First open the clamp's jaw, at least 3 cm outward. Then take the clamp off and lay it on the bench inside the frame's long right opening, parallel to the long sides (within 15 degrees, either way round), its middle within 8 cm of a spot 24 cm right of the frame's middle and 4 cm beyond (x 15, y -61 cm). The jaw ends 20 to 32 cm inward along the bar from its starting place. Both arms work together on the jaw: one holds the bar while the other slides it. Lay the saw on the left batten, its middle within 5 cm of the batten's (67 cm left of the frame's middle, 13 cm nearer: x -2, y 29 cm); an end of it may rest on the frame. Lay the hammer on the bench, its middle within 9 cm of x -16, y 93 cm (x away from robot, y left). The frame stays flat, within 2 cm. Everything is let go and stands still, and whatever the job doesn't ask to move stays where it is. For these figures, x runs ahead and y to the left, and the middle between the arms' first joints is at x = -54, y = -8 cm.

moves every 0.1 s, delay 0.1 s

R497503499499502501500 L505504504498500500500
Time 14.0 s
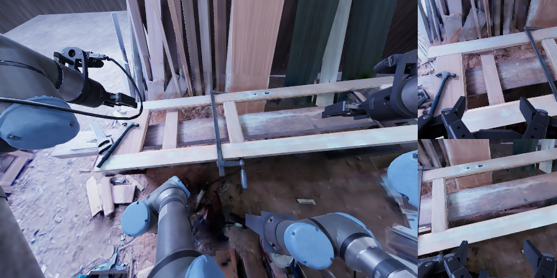C561 R598587319507589546599498488087 L414583337503587548599502490088

R493506499499504501500 L510509507497499501500
R486514497497507503500 L521519516493498501500
R481518497496510504500 L527526521491497502500
R473527494494515506493 L538535529487497502493
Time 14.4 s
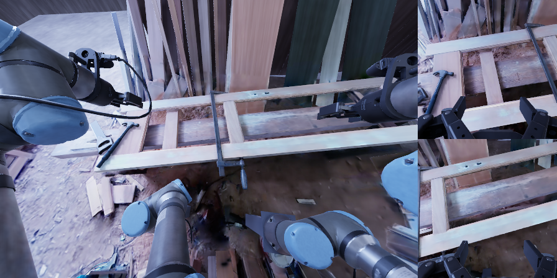C561 R595590319508590543598500482087 L418587340501590544600503492088

R467531494493518506493 L543538532486496503493
R461538492492521507489 L548542535485496503490
R458539492492522508495 L547542535485496503500
R457542492491523509491 L547542535485496503493
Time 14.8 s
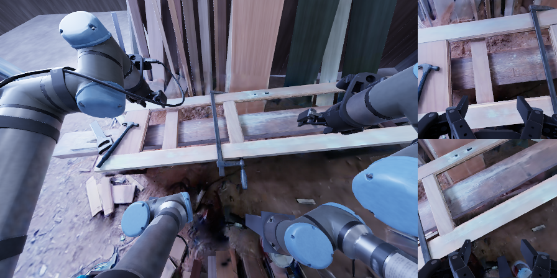C561 R583602316509594533591506460078 L434601352497596527600505496079

R456541492491523509495 L547542535485496503500
R457542492490523509491 L547543535485496503493
R456541492491523509495 L547543535484496503500
R456542492491522509491 L547543535484496503493
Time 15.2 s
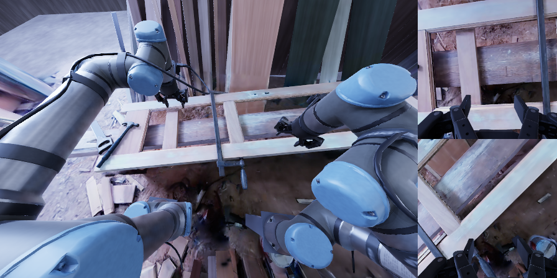C561 R567617313506598520575509434069 L451617364493599508600507499071

R456541492491522509495 L547542535485496503500
R456541492491523509491 L547542535485496503493
R456541492491523509495 L548543535485496503500
R455541492491523508491 L548543535484496503494
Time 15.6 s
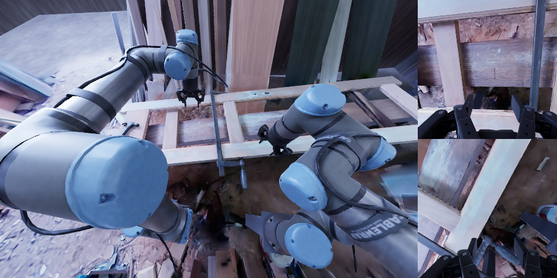C561 R552632310499600508552507415060 L467632377489599488599511503064

R456541492491523508495 L548544535484496503500
R458539493491522508492 L547543535484496503493
R461537493492520508500 L548543534485496503500
R467530494493516507494 L543539530487496502494
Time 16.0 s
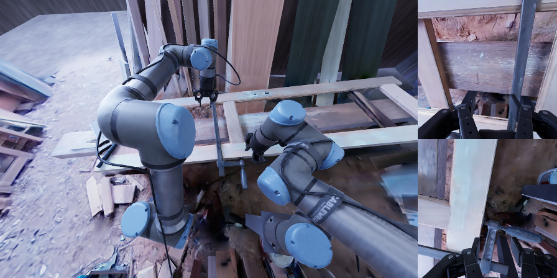C561 R536646307489599498526501403052 L484647390487594468599516505057

R472525495495514505500 L538534528488496502500
R481516497496510504500 L526524519491498502500
R486512498497507503500 L520519514493499502500
R494506499498503502500 L509509505
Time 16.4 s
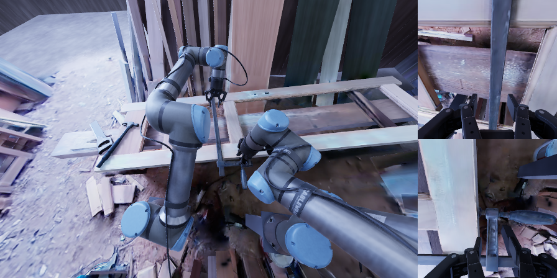C561 R527655305482598494510496401047 L497658399486588455598519506054

R498503500 L504505503
hold
hold
hold
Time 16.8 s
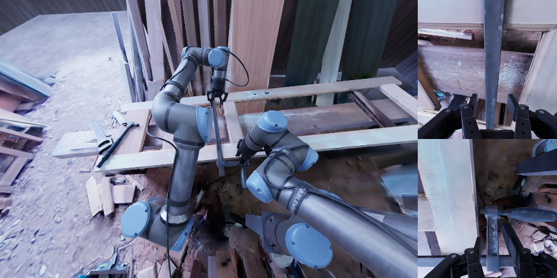C561 R526656305481598493508495400047 L498660400486587453598520506054

hold
R499506499 L499504502
R499512498 L499508504
R498521497 L497515506
R498525497 L495520507
R497524497 L495519506
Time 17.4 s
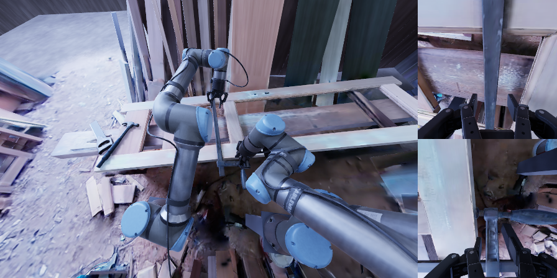C561 R526661305481598493508495400047 L498663402486587453598519506054

R498520498 L495518503
R497517499 L496516501500500500493
R497517499 L496516500500500500493
R497516499 L497513500500500500491
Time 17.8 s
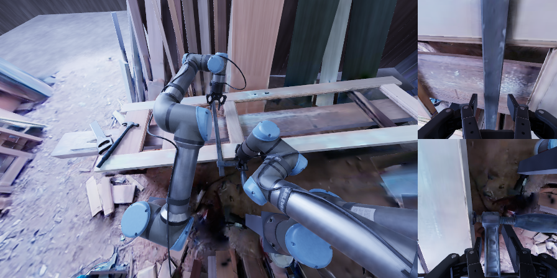C561 R525668304481598493508494400047 L496669403486587453598519506050

R497515499 L497510499
R498509501501500499492 L498505500500500500491
R499504502501500499492 L499502500500500500493
R500500504501500500487 L500498501501500500487
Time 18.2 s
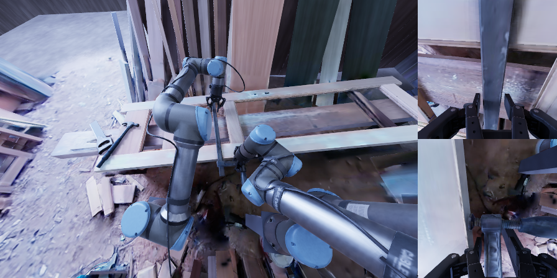C561 R524672304482598493508495400044 L496673402486587453598519506040

R500500504500500500493 L499500500500500500494
R499499503500500500488 L499500500500500500488
R499499501500500500493 L500499501500500500494
R500499500500500500486 L500501500500500500486
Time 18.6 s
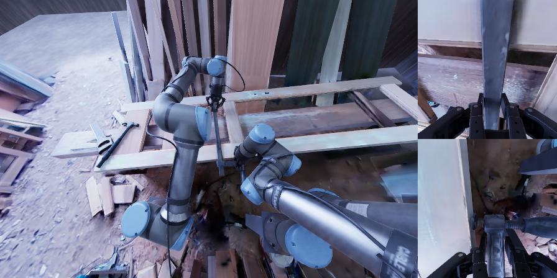C561 R524673305482598494508495400032 L496672403486587453598519506030

R500500500500500500488 L500502499500500500488
R500500500500500500468 L500502500500500500471
R500500500500500500468 L500501500500500500471
R500499496500500500468 L500501500500500500471
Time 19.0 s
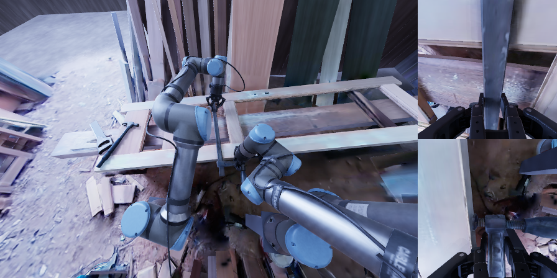C561 R524673305482598494508495400031 L496672403486587454598519506029

R500499491
R501499486
R501499485
R501499484
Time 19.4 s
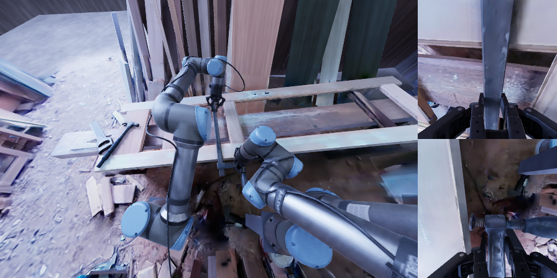C561 R524672302482598494508495400031 L496672403486587454598519506029

R501499484
R501499486
R501499487
R500499497 L500501504
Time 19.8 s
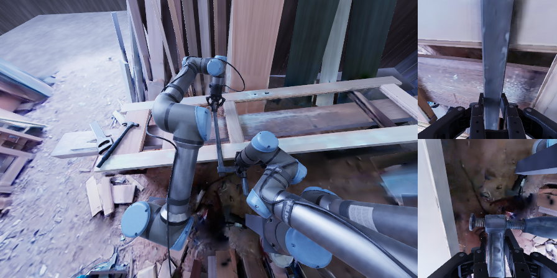C561 R525672296482598494508495400031 L496672403486587454598519506029

R499498505 L500500508
R499492510500500498490 L499495510500500497490
R500485508500500496490 L499490508500499495490
R501474505501500492490 L499481504500499491490
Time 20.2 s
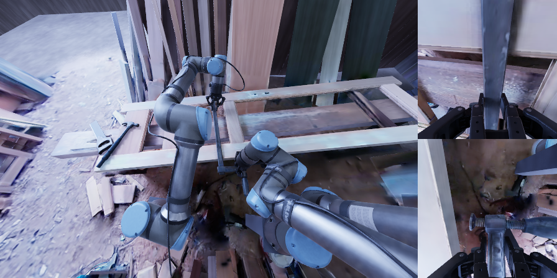C561 R525671297484598493508494400031 L496672405487587453598518506029

R501467503501499489490 L500472502501499489490
R501465499503499487490 L500465499503500487490
R501469497504499487490 L501465497505500487490
R501477496504500490490 L501470496505500489490
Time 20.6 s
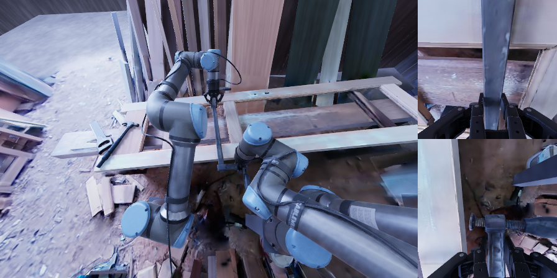C561 R525660298497600495508495400031 L496664405500589454600504508029

R500483497503500493490 L500476497504499492490
R500492499502500497490 L500486499502500496490
R499496500 L500492500
L500496501
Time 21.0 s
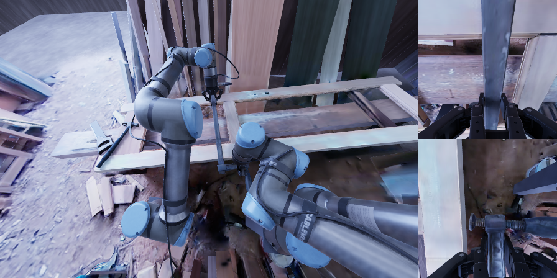C561 R526655296506600498508498400031 L496657404508590458600495508029

L500497500
L500497500
L500497500
L500498500
hold
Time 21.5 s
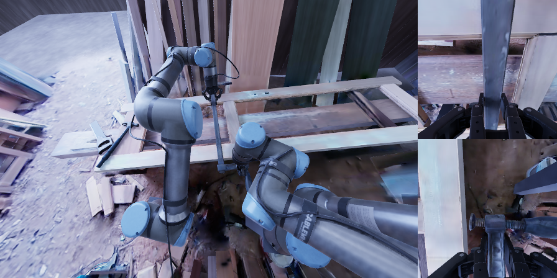C561 R526655297506600499508498400031 L496657404508590458600495508029

hold
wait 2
R514500506500498500490 L506500499500497500490
R528500512500495500490 L512500498500495500490
R558501528500490500490 L525500496500489500490
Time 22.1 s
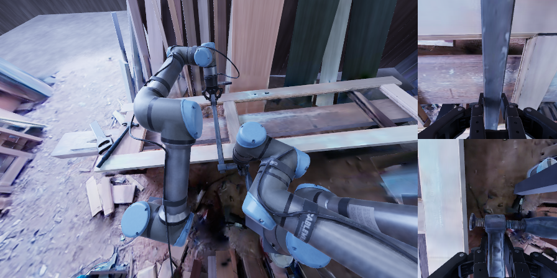C561 R528654298505600499510498400031 L496656404509591458599495509029

R578501538500486499490 L534500494499486500490
R594502551500483499490 L543500492499482500490
R596501555500482500490 L546500491500482500490
R592501559500481500490 L549501490500481500490
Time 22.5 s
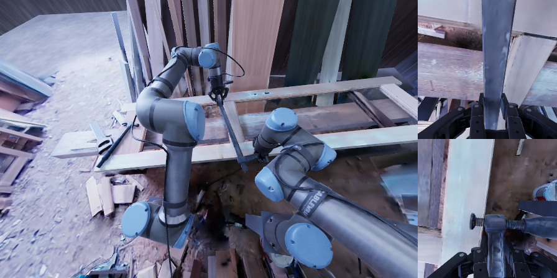C561 R555655312506600500527498404031 L508656402516590460596495527029

R587501560500481500490 L549500489500481500490
R579501561500481500490 L549500489500481500490
R575501561500481500490 L550500488500481499490
R568501561500481500490 L551499488500481499490
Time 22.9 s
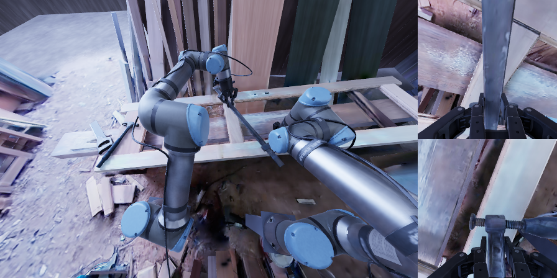C561 R586655335506600501549498413031 L526657399525591465587495549029

R564502561500481500490 L552500488500481499490
R557502559499481500490 L553500487500481500490
R553503557499481501490 L554500487500481500490
R551503554499480501490 L555500486499480500490
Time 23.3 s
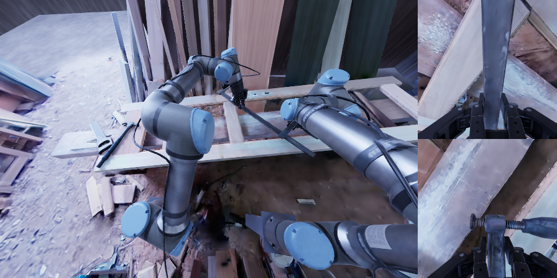C561 R608655357506600503568498427031 L544657395532591472573495568029

R552505553500479501490 L558500485500479500490
R551505551500477501490 L562501483500477500490
R549506549500477501490 L564502483501476500490
R544506545500477501490 L566502483500476500490
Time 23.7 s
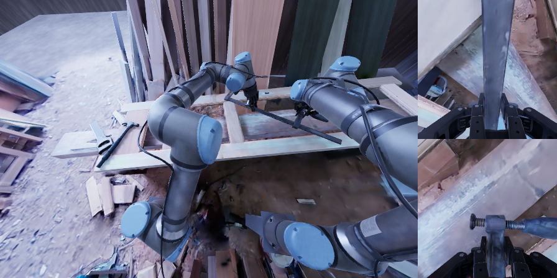C561 R627656377504600504586499448031 L564657390538591482552495585029

R541507542500477501490 L567504484500477500490
R536507538499476501490 L568505484500477501490
R533506535499476501490 L569504485501476501490
R529507529499476501490 L571505484501476501490
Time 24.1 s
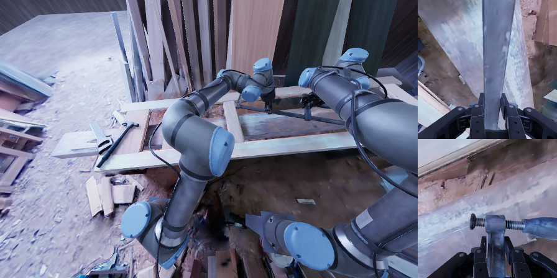C561 R642657392502600506597499475031 L588658384541591494525495597029

R527507525500476502490 L571505485501476500490
R520514518500479502490 L562512488500479500490
R514520514500481501490 L552519490500481500490
R511533506499490501490 L535532495500489500490
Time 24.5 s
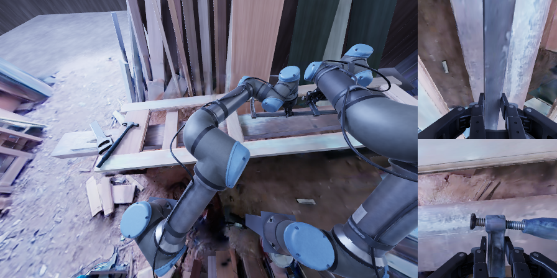C561 R651660401499600506600500504031 L612660379540592506497495600029

R514538503499496501490 L524538500501495500490
R512543499 L513543502
R508541499 L509541502
R503534498 L504534501
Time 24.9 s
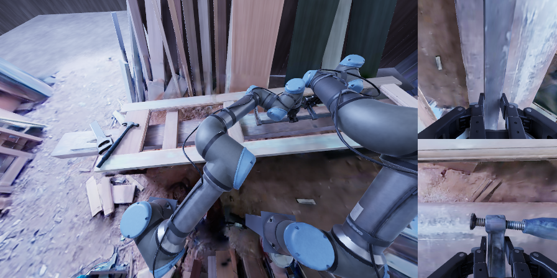C561 R655673403499600506600501510031 L620672378539592509490494599029

R501526498 L502526501
R499519498 L501519501
R499518498 L500518501
R499513498 L500513501
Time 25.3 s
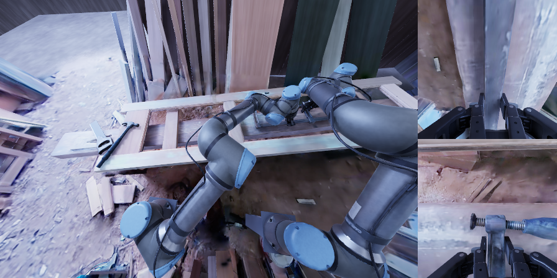C561 R656681403499600506600501510031 L621681378539592509490494599029

R499507498 L500507501
R500503498500500500518 L500503501500500500518
R500503498500500500518 L500503501500500500518
R500502498500500500518 L500503501500500500518
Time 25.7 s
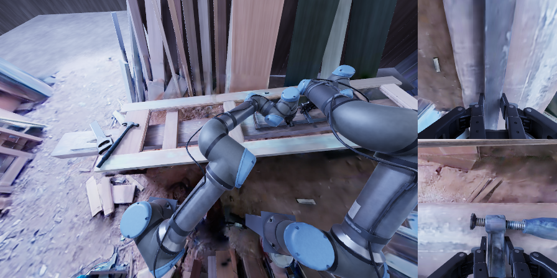C561 R656683403499600506600501510034 L621683378539592509490494599032

R500500499500500500513 L500503501500500500511
L500503501
L500503500
L500502500
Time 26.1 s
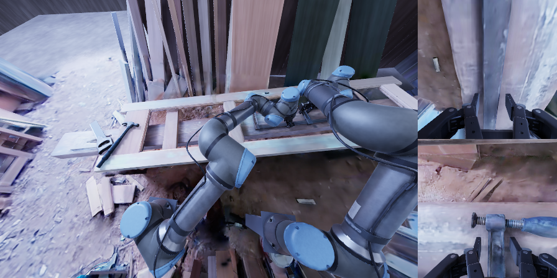C561 R656683403499600506600501510049 L621683379539591509490494599047

L499502499
L499502499
hold
hold
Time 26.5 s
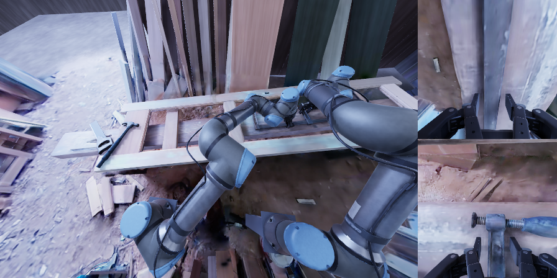C561 R656683403499600506600501510049 L621684378539592509490494599047

hold
R500492500 L497491500
R500484500 L494484499
R500466499 L484466497
R500455499 L476455495
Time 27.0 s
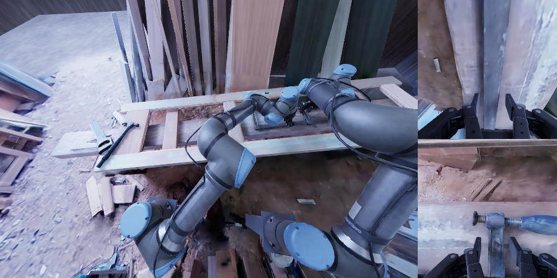C561 R655680403499600506600501510049 L619680378539592509490494599047

R499446493 L457448494499498501500
R499446488 L445450493499497501500
R498448477500501500511 L429454492498495502506
R497451469500502500511 L423457492499495502506
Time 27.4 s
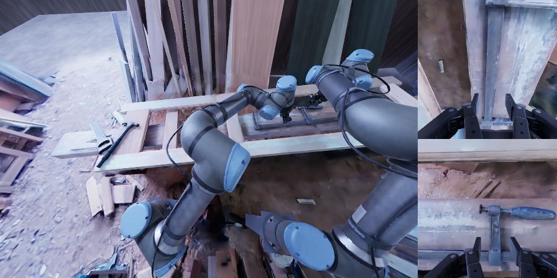C561 R655662400499600506600501510049 L604664376538592509488495599047

R495453462501503500519 L416464492499495503508
R495455460501503500509 L415468493499495503500
R495457459501502500517 L413476492498495504500
R495456459501502500509 L411481492498495504500
